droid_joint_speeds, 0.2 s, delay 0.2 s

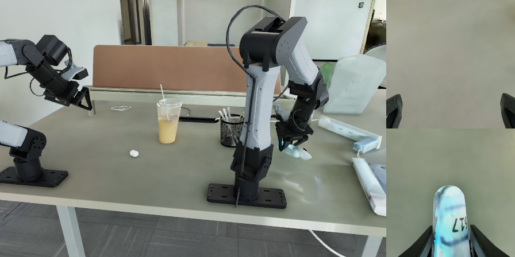R joints -39 91 50 -42 -17 -61, 249 -447 35, 28 14 -95, 40 -92 -2, 34. L joints -18 40 43 -56 0 0, 198 248 168, 58 -18 -79, -30 -96 0, 97. Camera -596 -260 454, 91 14 -40, 15 -99 0

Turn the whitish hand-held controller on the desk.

[0.04, 0.42, 0.46, -0.46, -0.03, -1.18, 0.73, 0.00, 0.00, 0.00, 0.00, 0.00, 0.00, 0.00]
